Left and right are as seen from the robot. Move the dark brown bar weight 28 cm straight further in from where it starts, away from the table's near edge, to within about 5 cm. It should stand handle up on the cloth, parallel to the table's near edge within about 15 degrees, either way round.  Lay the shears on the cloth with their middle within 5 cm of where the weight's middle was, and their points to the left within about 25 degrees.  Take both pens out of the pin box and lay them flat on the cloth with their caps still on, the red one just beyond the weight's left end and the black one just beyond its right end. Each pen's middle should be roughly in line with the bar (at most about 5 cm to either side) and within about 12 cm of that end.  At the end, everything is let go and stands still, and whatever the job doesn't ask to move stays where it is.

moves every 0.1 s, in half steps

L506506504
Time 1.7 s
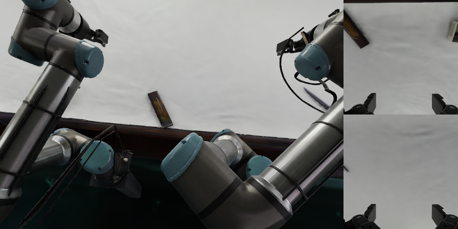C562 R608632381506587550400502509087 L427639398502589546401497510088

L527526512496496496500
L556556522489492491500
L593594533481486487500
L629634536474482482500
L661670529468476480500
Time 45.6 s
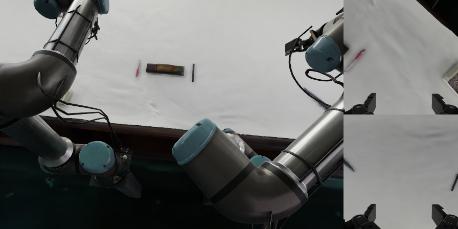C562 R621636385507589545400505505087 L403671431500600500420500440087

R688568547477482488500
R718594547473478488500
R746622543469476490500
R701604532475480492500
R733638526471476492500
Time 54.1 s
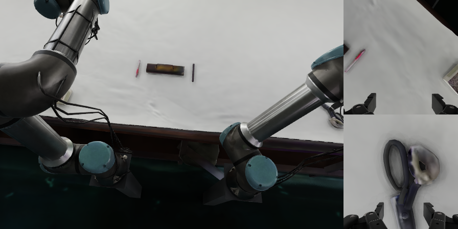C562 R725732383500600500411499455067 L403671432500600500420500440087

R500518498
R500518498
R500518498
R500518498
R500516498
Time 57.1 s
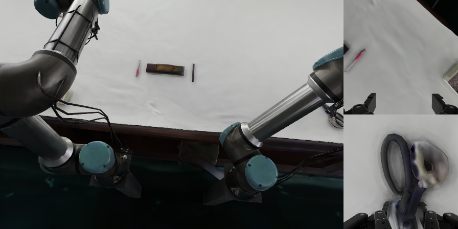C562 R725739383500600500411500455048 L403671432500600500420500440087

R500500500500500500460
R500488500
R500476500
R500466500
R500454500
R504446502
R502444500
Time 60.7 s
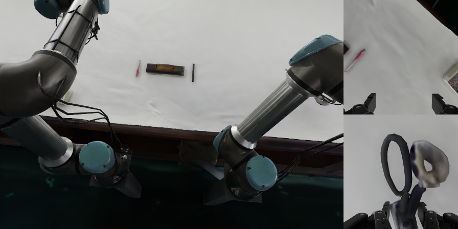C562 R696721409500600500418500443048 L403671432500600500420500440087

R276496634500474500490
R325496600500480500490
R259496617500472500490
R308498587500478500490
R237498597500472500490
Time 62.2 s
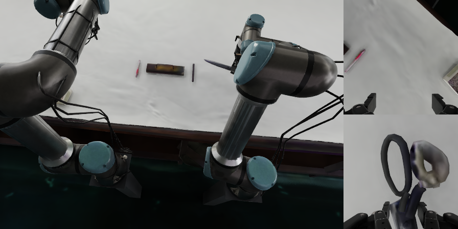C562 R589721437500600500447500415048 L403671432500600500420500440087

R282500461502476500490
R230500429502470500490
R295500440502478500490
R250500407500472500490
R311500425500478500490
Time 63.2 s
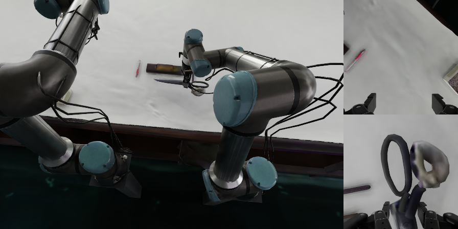C562 R522721411500600500473500404048 L403671432500600500420500440087

R315502338500470500490
R333502341500472500490
R362502358500476500490
R401502391500482500490
R438502429500490500490
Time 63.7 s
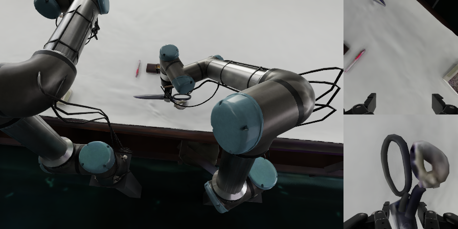C562 R498721390500600500486500401048 L403671432500600500420500440087

R465500459
R482500479
R491500491
R496500494
R496500498
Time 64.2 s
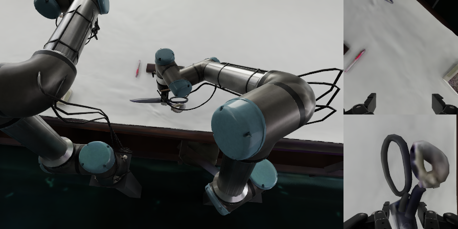C562 R495721386500600500487500401048 L403671432500600500420500440087

hold
R498512500
R500524500
R500534500
R502546500
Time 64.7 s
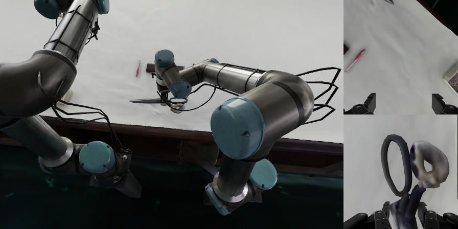C562 R495723386500600500487500401048 L403671432500600500420500440087

R502550500
R502552500
R502552500
R502552500
R502552500
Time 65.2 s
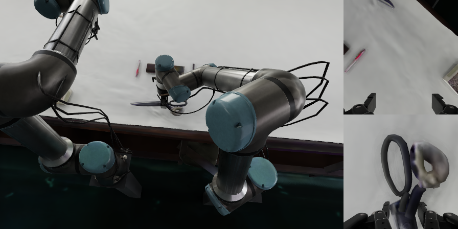C562 R495730386500600500487500401048 L403671432500600500420500440087

R502552500
R502546500
R502538500
R502530500
R502522500
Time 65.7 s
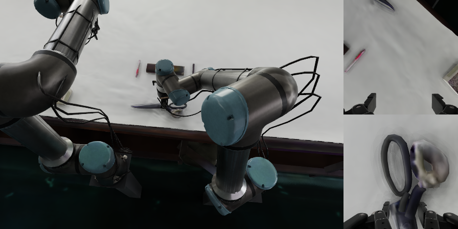C562 R495736386500600500487500401048 L403671432500600500420500440087

R502516500
R502512500
R502508500500500500540
R502506500500500500540
R502504500500500500540
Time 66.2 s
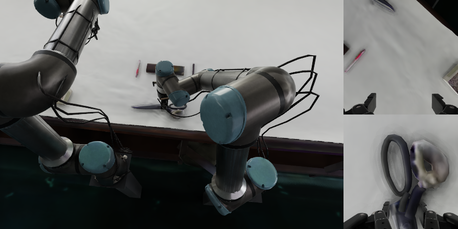C562 R495737386500600500487500401051 L403671432500600500420500440087

R502500500500500500540
R502488500500500500534
R502476500500500500518
R500464500
R500454500
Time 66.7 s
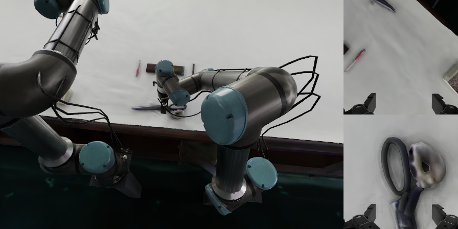C562 R495736386500600500487500401088 L403671432500600500420500440087

R498448502
R498446502
R498446502
R498446502
R498446502
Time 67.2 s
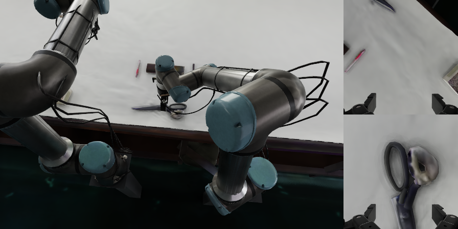C562 R495729386500600500487500401088 L403671432500600500420500440087

R500444502
R500444500
R500444500
R500456500
R498468502
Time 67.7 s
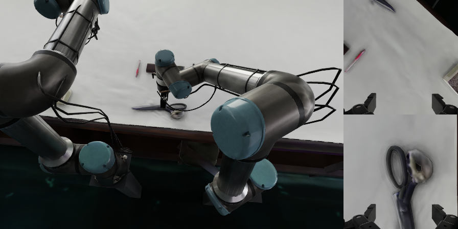C562 R495722386500600500487500401088 L403671432500600500420500440087

R498480502
R498488502
R498492502
R500492500
R500494500
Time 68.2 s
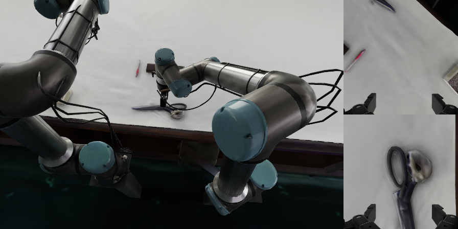C562 R495720386500600500487500401088 L403671432500600500420500440087

R500496500
hold
hold
hold
hold
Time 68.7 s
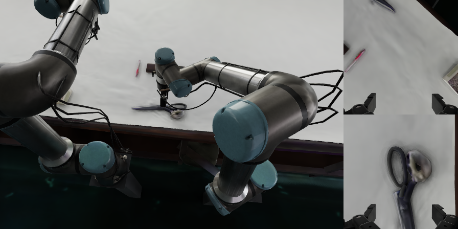C562 R495720386500600500487500401088 L403671432500600500420500440087

hold
hold
hold
hold
hold
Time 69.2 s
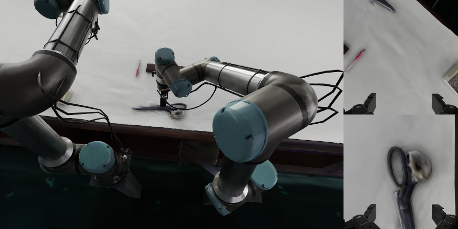C562 R495720386500600500487500401088 L403671432500600500420500440087

hold
hold
hold
hold
hold
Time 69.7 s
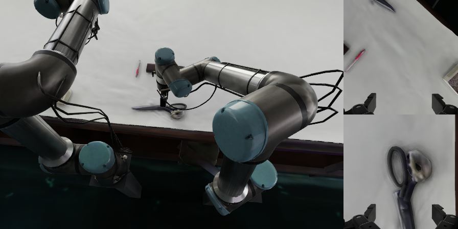C562 R495720386500600501487501401088 L403671432500600500420500440087

done
